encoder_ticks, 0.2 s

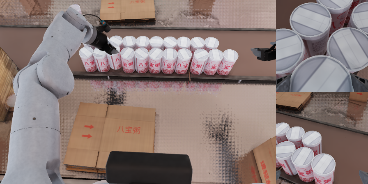R joints -43 -13 47 -83 67 35 26, 560 -396 302, 76 33 -57, 39 -92 -2, 82. L joints -2 -76 65 -23 -108 16 -54, 660 177 163, 35 -44 -83, -77 -63 0, 62. Camera 9 4 880, 51 6 -86, 6 -100 -3
1560,1905,2578,1108,2814,2452,2349,82,2030,1182,2782,1792,816,2230,1435,62

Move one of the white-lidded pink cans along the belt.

1560,1905,2578,1108,2814,2452,2349,82,2025,1186,2775,1783,820,2230,1439,20
